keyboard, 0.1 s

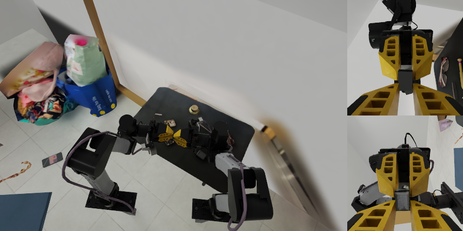R 29 724 342, -99 4 15, 1 99 -17, 14. L 2 727 357, 99 -2 -13, 0 99 -16, 13. Camera 930, 2 85 53, 100 -2 0

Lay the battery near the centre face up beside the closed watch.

R> x6 L> f1 w1 z18
